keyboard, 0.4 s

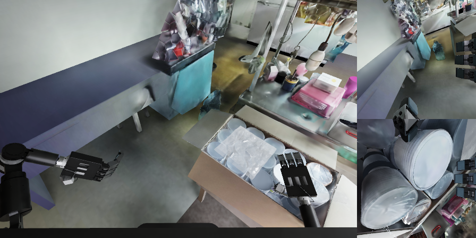R 537 831 378, 41 89 18, -58 41 -70, 114, tips -111 -40 145, -162 -174 129, -134 -192 130, -108 -212 121. L -410 731 436, -29 34 89, 95 2 31, 114, tips -111 41 144, -161 175 129, -136 196 130, -109 215 121. Base. Camera 878, 0 72 69, 100 0 0

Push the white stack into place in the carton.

R> d3 f1 w3
